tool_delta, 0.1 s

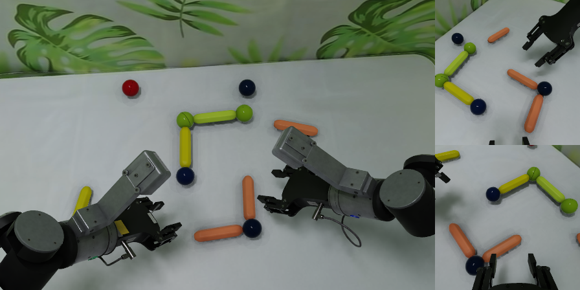R 96 753 270, -60 73 33, 50 1 87, 46. L -88 747 215, 51 77 38, 60 0 -80, 41. Camera 830, 0 91 42, 100 0 0

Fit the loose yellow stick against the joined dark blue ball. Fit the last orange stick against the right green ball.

R505529498502498496499 L486485489507500491501
